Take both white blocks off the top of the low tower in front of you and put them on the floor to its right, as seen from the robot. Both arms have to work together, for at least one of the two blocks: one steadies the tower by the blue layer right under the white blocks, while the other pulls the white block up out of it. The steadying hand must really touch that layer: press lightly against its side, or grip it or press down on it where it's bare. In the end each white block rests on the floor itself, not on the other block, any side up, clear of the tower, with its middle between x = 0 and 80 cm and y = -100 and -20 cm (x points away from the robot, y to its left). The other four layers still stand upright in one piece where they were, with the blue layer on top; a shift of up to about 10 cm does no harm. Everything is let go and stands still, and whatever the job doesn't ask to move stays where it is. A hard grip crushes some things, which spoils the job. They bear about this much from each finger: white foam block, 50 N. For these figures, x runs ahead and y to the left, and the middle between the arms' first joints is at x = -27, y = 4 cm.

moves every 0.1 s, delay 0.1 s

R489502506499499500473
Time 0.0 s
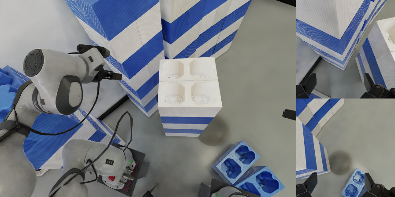C563 R606631291512589545595503469088e545582154 L437629350517587546595498469089e405584201

R478504512498499500473
R457508523496497500476
R440511533495497501486
R429514540493495502500
R424515544492495502500
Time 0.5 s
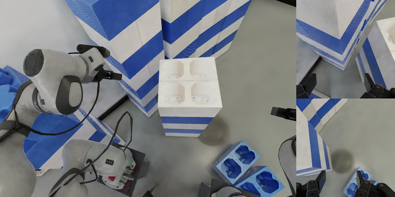C563 R592634298511590541596501473062e548578157 L437629350517587546595498469089e405584201

R424513547490494503500
R424512549489493503500
R423512551488493503500
R422513552487493503500
R421514553487493504500
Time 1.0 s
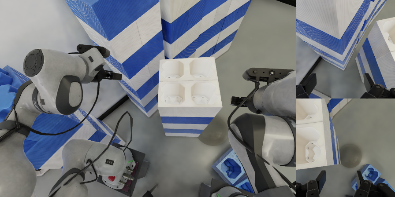C563 R564639311507595532598498482062e553567171 L437629350517587546595498469089e405584201

R420514553487493504500
R420514552487494504500
R420514550488495504500
R428512544489496503500
R436510539490497503500
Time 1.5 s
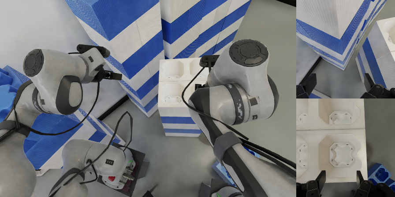C563 R536645328502598521600499492062e556557196 L437629350517587546595498469089e405584201

R454506530492498501500
R467503524493499500500
R482500515495500499500
R491498509496501499500
R497497504497501498500
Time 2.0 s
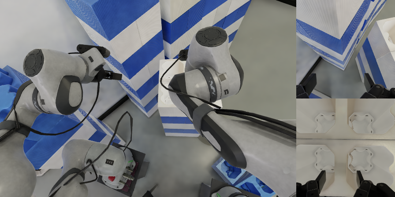C563 R523648336499599516600502495062e556555212 L437629350517587546595498469089e405584201

R499496501498501498500
R500496500498501498500
R500496499498501498500
R500497500
hold
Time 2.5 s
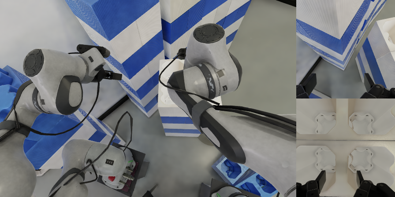C563 R523647336500599514600500494062e557555213 L437629350517587546595498469089e405584201

hold
hold
hold
hold
hold
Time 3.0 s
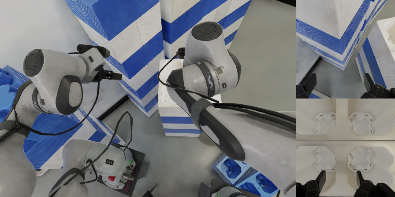C563 R523647336501599513600500494062e557555215 L437629350517587546595498469089e405584201

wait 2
R500512499
R499524498
R499540498
R498551499
R499550501
R499545501
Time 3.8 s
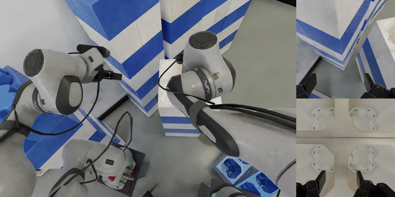C563 R522658335501599511600499494062e557555218 L437629350517587546595498469089e405584201

R499535501
R499529502503501501500
R500518502503501501500
R500511502503501501500
R501506502503500500500
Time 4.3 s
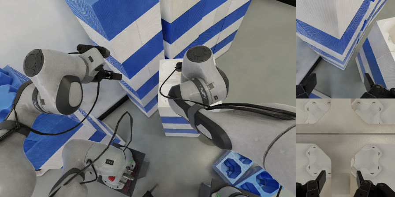C563 R522668335501599511600500494062e557556223 L437629350517587546595498469089e405584201

R501503502504500500500
R501503502504500500500
R501503501503500501500
R502503500
R502501499
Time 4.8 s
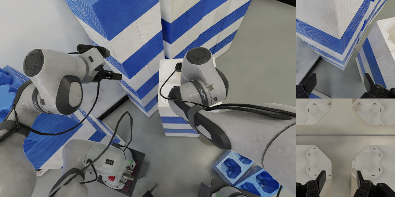C563 R522669335501599513600500494062e557556223 L437629350517587546595498469089e405584201

R502499499
R502498499
R502497499
R502497499
R501498499
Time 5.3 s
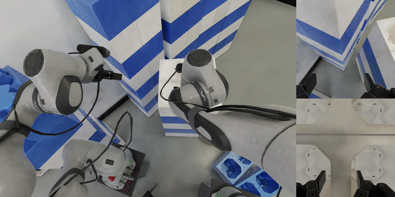C563 R522669335501599514600500494062e557556223 L437629350517587546595498469089e405584201

hold
hold
hold
R500501500500500500460
R500501500500500500460
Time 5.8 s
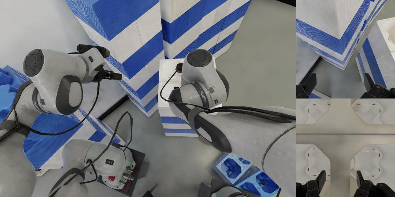C563 R522669335501599514600500494059e557556222 L437629350517587546595498469089e405584201

R500501500500500500460
R500500500500500500460
R500500500500500500461
R500500501500500500471
R500500501500500500472
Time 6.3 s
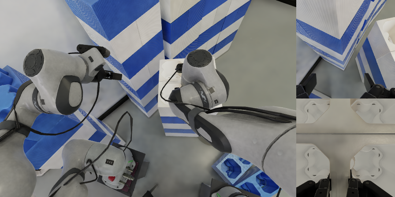C563 R522669335501599514600500494028e557556221 L437629350517587546595498469089e405584201

R500500500500500500472
R500495500500500500472
R500490500
R500480500
R500471500
R500461500
R500454499
R499453498
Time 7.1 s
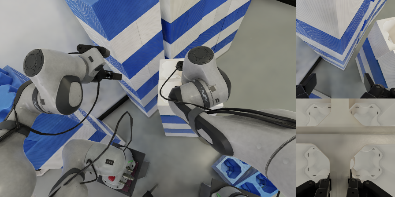C563 R522662335501599515600500493028e557555218 L437629350517587546595498469089e405584201

R499454495
R498461490
R497467485
R497478486
R497485490
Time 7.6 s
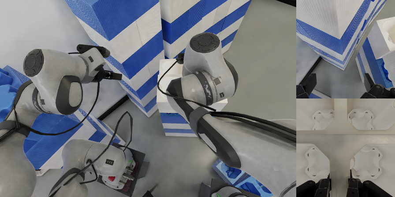C563 R523650333502599516600500492028e556555212 L437629350517587546595498469089e405584201

R497491493
R497494495
R497495495497499501490
R497495495
R497495497
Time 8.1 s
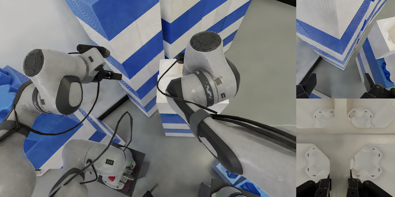C563 R522649331501599514600500492028e556555210 L437629350517587546595498469089e405584201

R497495499
R498496501
R499498501
hold
hold
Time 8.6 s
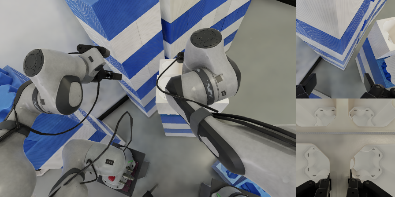C563 R522647331501599513600500493028e556555210 L437629350517587546595498469089e405584201

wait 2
R513501498
R526501496
R551501492
R572502487
R587501482
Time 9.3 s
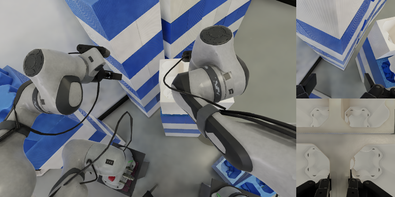C563 R532648331500599512600501494028e557555208 L437629350517587546595498469089e405584201

R594501479
R594500478
R592501477
R591501477
R591502478
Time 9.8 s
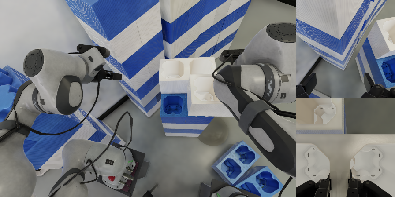C563 R566647326499599512600502493028e560556201 L437629350517587546595498469089e405584201

R592502479
R593503479501500497490
R593511482501500496490
R591519485500500496490
R584538494500500496490
